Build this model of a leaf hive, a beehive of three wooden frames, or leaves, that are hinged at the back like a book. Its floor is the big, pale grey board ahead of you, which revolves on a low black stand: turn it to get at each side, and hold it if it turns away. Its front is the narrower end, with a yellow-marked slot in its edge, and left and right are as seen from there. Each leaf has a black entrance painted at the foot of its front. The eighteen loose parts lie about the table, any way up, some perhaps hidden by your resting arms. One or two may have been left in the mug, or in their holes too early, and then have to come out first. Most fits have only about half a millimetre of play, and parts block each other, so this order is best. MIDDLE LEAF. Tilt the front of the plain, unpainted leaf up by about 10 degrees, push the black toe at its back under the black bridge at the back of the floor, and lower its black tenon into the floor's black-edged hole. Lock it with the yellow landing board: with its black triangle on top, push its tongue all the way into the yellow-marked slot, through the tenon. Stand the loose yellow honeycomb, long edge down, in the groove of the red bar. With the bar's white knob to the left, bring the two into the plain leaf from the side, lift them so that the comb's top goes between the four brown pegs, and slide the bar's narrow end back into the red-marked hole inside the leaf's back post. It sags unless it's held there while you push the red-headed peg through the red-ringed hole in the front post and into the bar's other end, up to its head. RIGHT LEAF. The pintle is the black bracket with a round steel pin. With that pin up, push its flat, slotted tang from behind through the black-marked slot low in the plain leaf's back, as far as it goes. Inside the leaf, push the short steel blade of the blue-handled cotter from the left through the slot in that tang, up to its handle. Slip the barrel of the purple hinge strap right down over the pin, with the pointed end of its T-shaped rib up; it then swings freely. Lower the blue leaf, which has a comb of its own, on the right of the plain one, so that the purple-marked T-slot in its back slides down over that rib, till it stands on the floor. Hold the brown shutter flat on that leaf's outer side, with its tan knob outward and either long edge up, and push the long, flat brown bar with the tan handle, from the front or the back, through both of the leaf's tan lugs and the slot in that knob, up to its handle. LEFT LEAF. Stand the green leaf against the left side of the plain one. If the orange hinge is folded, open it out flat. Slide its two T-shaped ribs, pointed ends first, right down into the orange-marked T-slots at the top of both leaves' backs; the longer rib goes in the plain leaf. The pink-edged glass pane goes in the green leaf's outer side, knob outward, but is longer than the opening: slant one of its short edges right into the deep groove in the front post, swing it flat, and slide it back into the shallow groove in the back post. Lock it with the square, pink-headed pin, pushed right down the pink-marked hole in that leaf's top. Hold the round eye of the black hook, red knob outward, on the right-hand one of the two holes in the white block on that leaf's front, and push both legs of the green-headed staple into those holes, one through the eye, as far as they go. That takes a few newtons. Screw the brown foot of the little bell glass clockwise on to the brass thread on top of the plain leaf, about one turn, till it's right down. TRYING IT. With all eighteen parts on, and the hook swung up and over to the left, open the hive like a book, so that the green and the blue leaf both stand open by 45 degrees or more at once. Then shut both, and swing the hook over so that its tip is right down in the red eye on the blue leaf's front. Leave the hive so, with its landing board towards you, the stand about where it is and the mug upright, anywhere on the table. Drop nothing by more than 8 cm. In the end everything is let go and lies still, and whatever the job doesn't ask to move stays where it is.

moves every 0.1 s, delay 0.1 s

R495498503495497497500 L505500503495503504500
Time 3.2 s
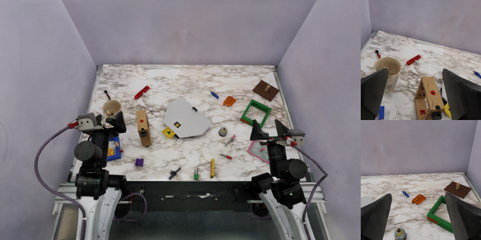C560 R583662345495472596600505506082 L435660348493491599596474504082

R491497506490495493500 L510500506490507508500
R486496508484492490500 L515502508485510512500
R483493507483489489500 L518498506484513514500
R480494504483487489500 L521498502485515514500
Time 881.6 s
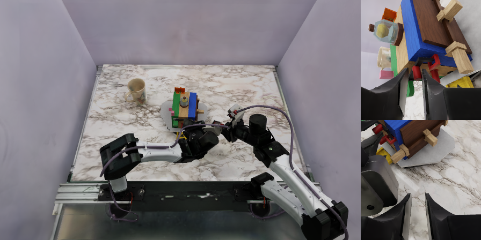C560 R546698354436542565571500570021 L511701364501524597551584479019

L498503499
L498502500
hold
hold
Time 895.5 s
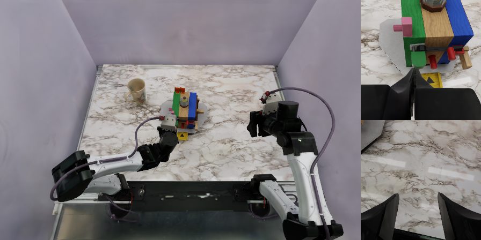C560 R579683350481566572597500525060 L494704358519526595598491483000

L507499502500504500500
L507499502501504500500
L507498503501504500500
L507498504501504500500
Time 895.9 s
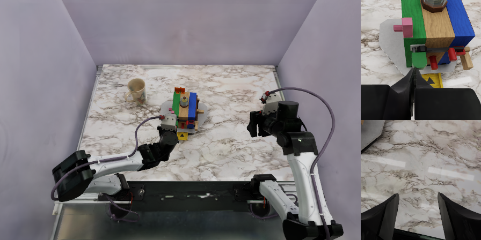C560 R579683350481566572597500525060 L494704359519526595598491483000

L507498504501504499500
L507498503501504499500
L507497503501504499500
L507497502501503499500
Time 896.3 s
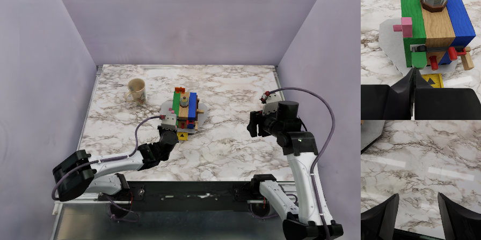C560 R579683350481566572597500525060 L494704359519526595598492483000

L507497502501503499500
L506497502501503498500
L500500500500500500500
hold
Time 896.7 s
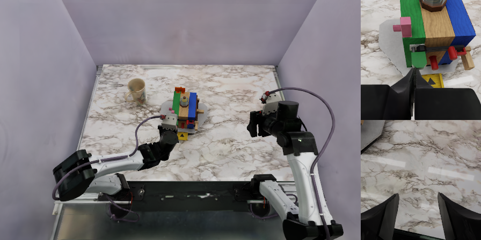C560 R579683350481566572597500525060 L495704359519526595598493482000

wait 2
L502500498
L502500496
L504500496
L505501495
L504500497
L504500497
L503500497
L502499497
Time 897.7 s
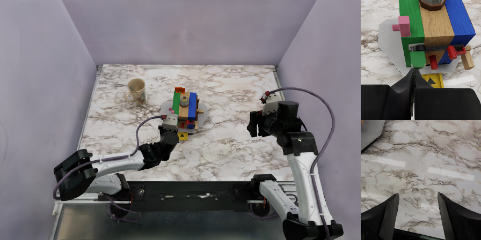C560 R579683350481566572597500525060 L495705359519527594598494482000

L502499497
L502499497
L501500498
L499502498
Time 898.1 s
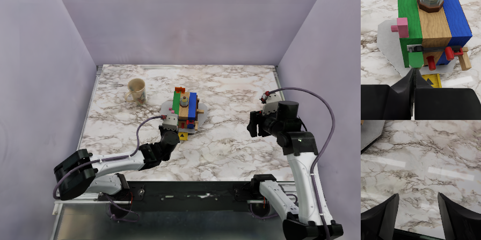C560 R579683350481566572597500525060 L496703359519526595598492482000

L498504498
L498504498
L498504498
L498504499
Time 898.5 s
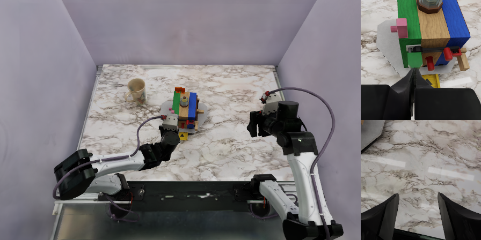C560 R579683350481566572597500525060 L496703359519526595598492483000

L498504499
L499503499
L499503500
L499503500
L499502500
L499502500
L499502500
L499502500
L499502500
L499502500
L499502500
L499502499
L499502499
L500502500
L501502500
L502501500
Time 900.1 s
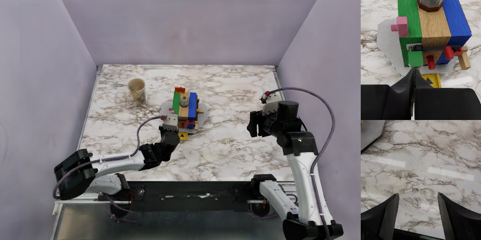C560 R579683350481566572597500525060 L496704358519526595598492483000

L502500501
L502499502
L502498502
L502497502
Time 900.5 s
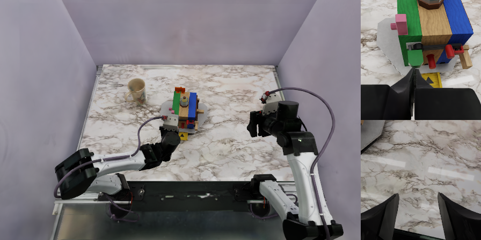C560 R579683350481566572597500525060 L496705358518527594598493483000

L503496503
L503496504
L503496504
L504495504
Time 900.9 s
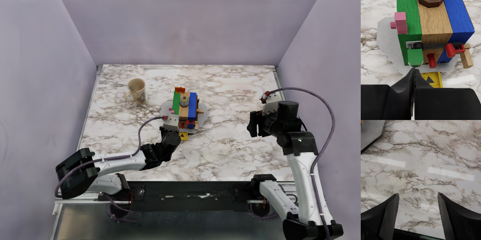C560 R579683350481566572597500525060 L496706359518528594598494483000

L505493504
L505493504
L505492505
L505492505501501497500
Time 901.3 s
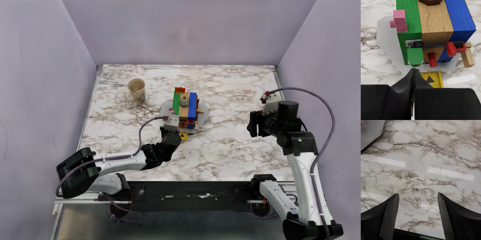C560 R579683350481566572597500525060 L496706359518528594598495483000

L505491505501501497500
L505491504502501497500
L506491504502501497500
L505490504502501497500
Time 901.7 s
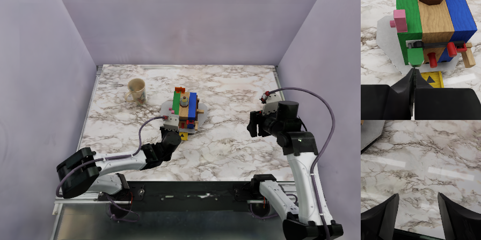C560 R579683350481566572597500525060 L496706359518528594598494482000

L505492503
L504492503
L503492502
L503492502
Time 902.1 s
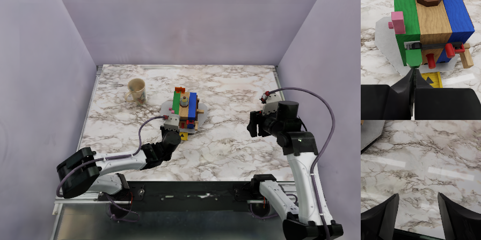C560 R579683350481566572597500525060 L497706359520528594598494481000

L502493502
L502493502
L502494502
L502494502
L501495502
L501495502
L501496495
L501496489
L499492490502499497500
L496488492502498496500
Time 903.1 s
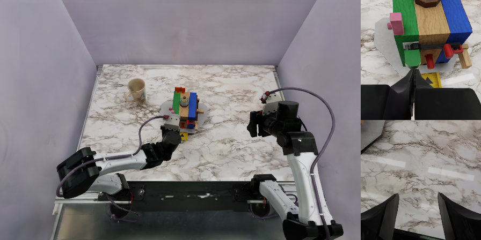C560 R579683350481566572597500525060 L498705359520527594598494481000

L490477497504497494540
L485471499505496493540
L477458501507494490540
L471449503509493489522
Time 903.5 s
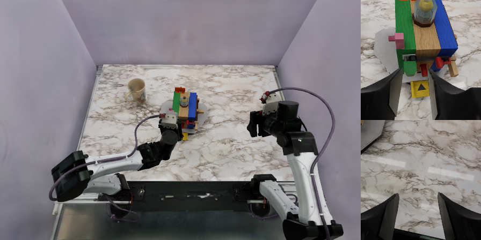C560 R579683350481566572597500525060 L497693359521517596597483482041

L465449500508493490519
L462455496506494493510
L466476486499497500500
L469496479492500507500
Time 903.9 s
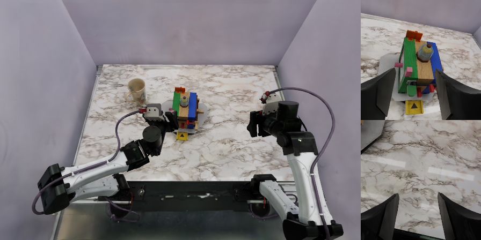C560 R579683350481566572597500525060 L487669359516500599592465485059

L476528473483504516500
L482553468476507523500
L486572466472508527500
L492569472476507525500
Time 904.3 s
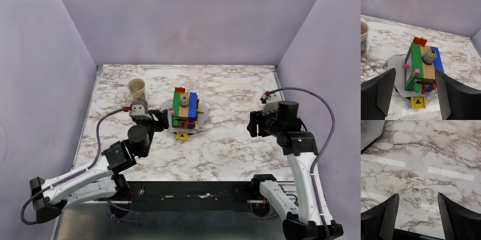C560 R579683350481566572597500525060 L480667354517510598594469487059

L492569470475508525500
L484564472475507524500
L477560471474506525500
L469558472472506526500
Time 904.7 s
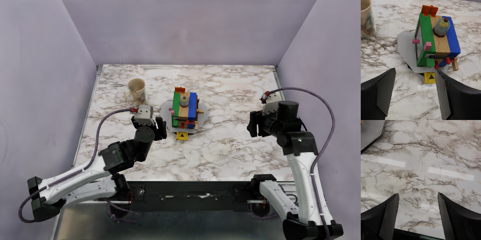C560 R579683350481566572597500525060 L478678348520529593597482485059

L462557472470505527500
L452551477468503525500
L447546478466503523500
L459539479472504519500
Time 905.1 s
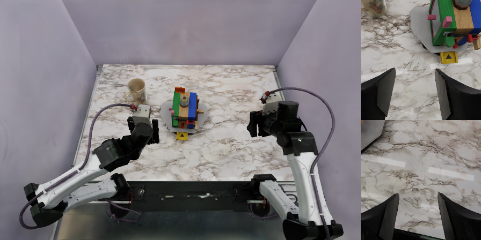C560 R579683350481566572597500525060 L467684346513550586599493489059

L464529482476508514500
L467522486479511510500
L463515492481510507500
L474515490484509506500
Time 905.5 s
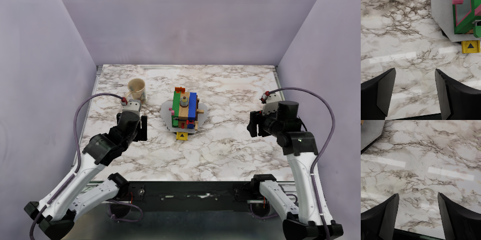C560 R579683350481566572597500525060 L453684348506561579600498493059

L478507493490513504500
L473500499494515503500
L474501498494511502500
L489506494494511501500
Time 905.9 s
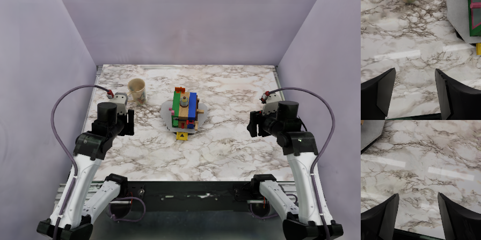C560 R579683350481566572597500525060 L438679351502560580600502497059

L514517488491516500500
L517523487490513499500
L512523487490509499500
L510523487490506499500
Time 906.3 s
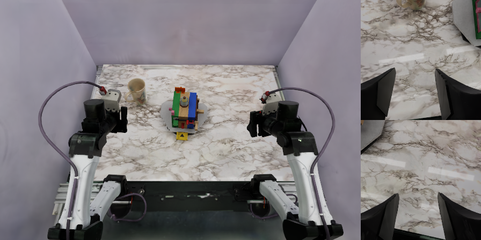C560 R579683350481566572597500525060 L440678351509559580599503487059

L508522488490505499500
L505520490491503500500
L502516493493501500500
L500510496496500500500
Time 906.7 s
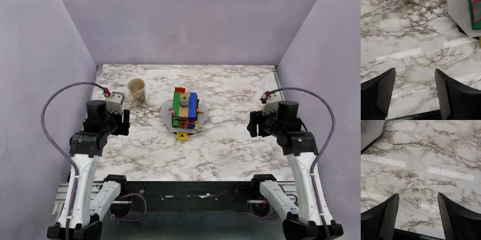C560 R579683350481566572597500525060 L442682348513565575598501482059

L500504498
hold
L499499502
L499498502
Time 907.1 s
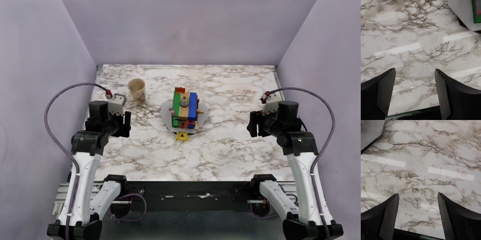C560 R579683350481566572597500525060 L442684348513567573598501481059

L499498502
L499498502
L499498502
L499498502
L499498502
L499498502
L499498502
L499498502
L499498501
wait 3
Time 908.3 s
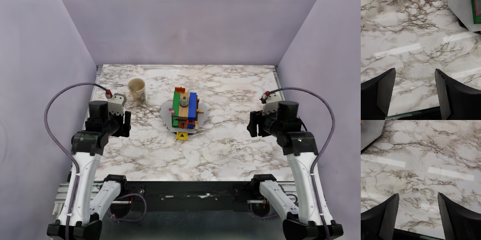C560 R579683350481566572597500525060 L442684348513567573598501481059

hold
hold
hold
hold
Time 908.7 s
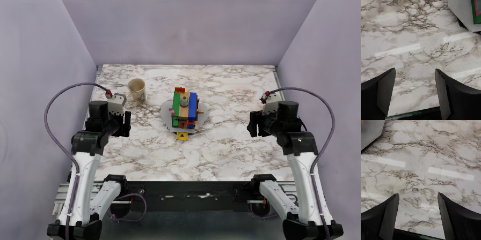C560 R579683350481566572597500525060 L442684348513567573598501481059

hold
hold
hold
hold
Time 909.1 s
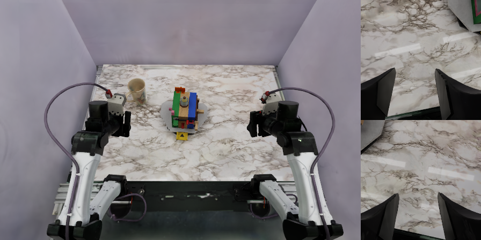C560 R579683350481566572597500525060 L442684348513567573598501481059

hold
hold
hold
hold
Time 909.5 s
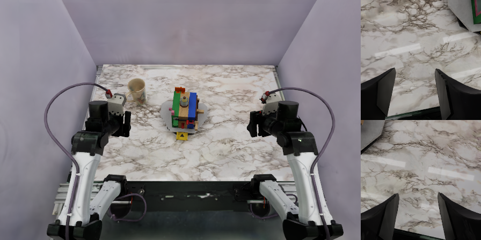C560 R579683350481566572597500525060 L442684348513567573598501481059

done
